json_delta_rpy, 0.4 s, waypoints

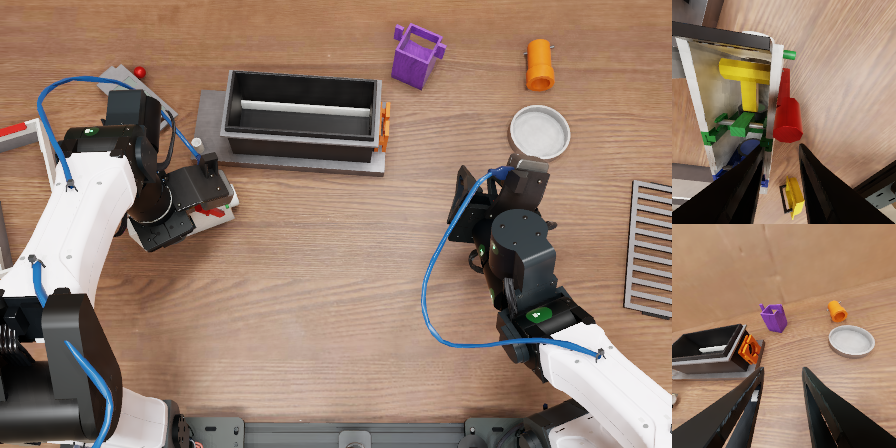R 341 -161 144, 92 9 -38, -1 -97 -25, 40. L 289 257 83, 0 -2 -100, -87 -49 1, 35. Camera 28 35 895, 31 -1 -95, 0 -100 1

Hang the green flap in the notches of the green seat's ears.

{"right": {"position": {"x": -0.2, "y": -0.1, "z": -0.2}, "rotation": {"roll": 0.0, "pitch": 0.1, "yaw": 0.0}, "grip": 0.42}, "left": {"position": {"x": -2.1, "y": 3.1, "z": -1.7}, "rotation": {"roll": 0.9, "pitch": 0.3, "yaw": 0.1}, "grip": 0.37}}
